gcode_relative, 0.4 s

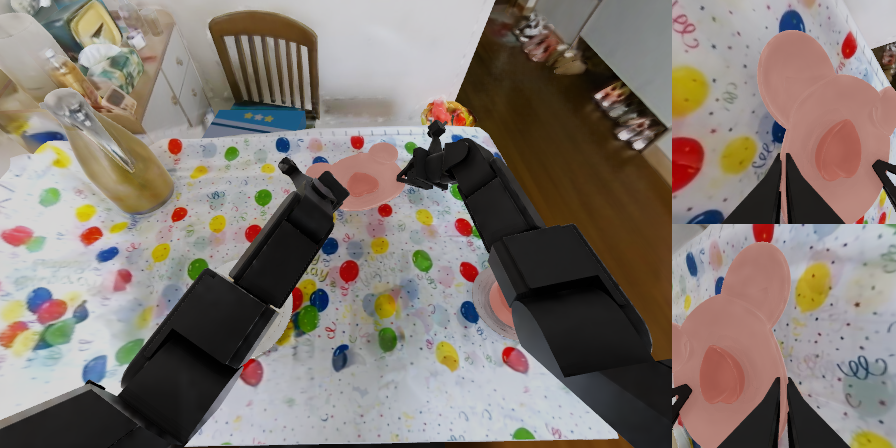R 662 -128 66, 35 56 -75, 9 -82 -56, 5. L 604 36 67, 62 -21 -75, 45 -69 56, 3. Base. Camera 219 23 607, 51 0 -86, 1 -100 0

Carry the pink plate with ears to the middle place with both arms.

T1 G91 G1 X-6.7 Y-1.2 Z1.9 A0.0 B-0.1 C-0.1 S0.0
T2 G91 G1 X-8.0 Y-1.8 Z2.7 A0.2 B-0.3 C-0.4 S0.0
